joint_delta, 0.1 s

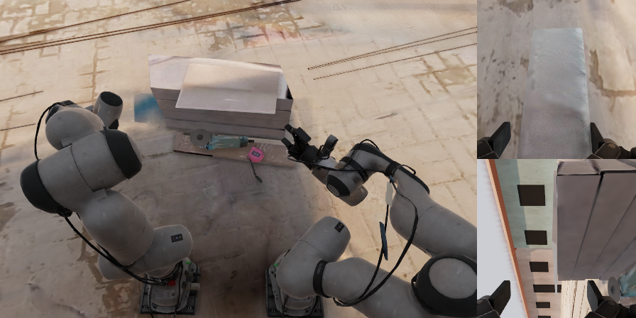R joints 46 -51 -74 -166 95 144 -74, 448 -184 312, 75 67 0, 0 0 -100, 89. L joints 18 6 13 -134 51 142 -113, 430 587 180, -8 54 -84, 98 20 4, 89. Camera -140 -28 1172, 48 1 -88, 2 -100 0

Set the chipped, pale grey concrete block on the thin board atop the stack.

R500500500500500500500501 L506536507520510518492499
